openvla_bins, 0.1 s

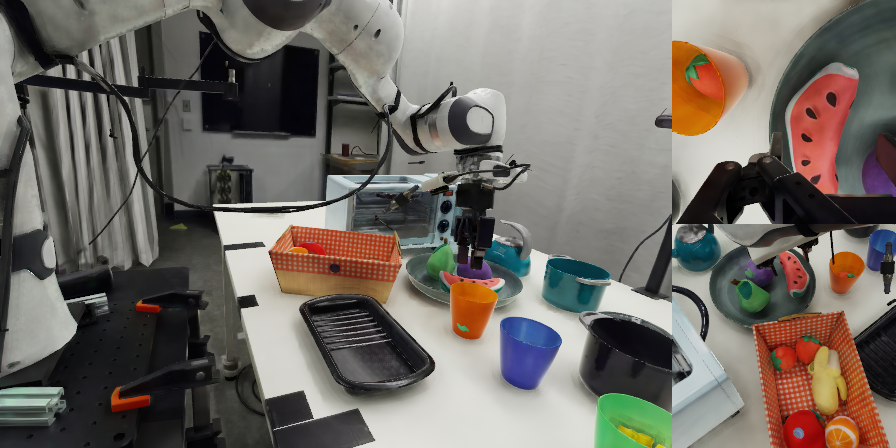R 274 83 721, -9 100 3, -1 -3 100, 71. Camera 347, 5 -96 -27

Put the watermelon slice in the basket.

128 136 129 129 131 125 203
